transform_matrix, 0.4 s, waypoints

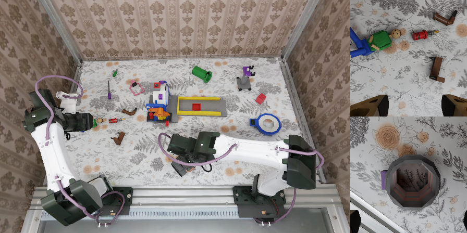R 118 -28 116, 22 15 -96, 64 -77 3, 90. L 235 372 218, 48 -9 -87, 0 -99 11, 47. Camera -158 1 948, 49 3 -87, 0 -100 -3
right matrix: 0.735 0.642 0.220 0.118 0.624 -0.767 0.150 -0.028 0.264 0.027 -0.964 0.116; gripper: 0.090
left matrix: 0.880 0.005 0.475 0.235 0.055 -0.994 -0.092 0.372 0.472 0.107 -0.875 0.218; gripper: 0.047

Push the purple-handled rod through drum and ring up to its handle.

right matrix: 0.736 0.639 0.224 0.133 0.623 -0.769 0.144 -0.020 0.264 0.034 -0.964 0.070; gripper: 0.091
left matrix: 0.880 0.004 0.475 0.234 0.054 -0.994 -0.092 0.372 0.471 0.107 -0.875 0.218
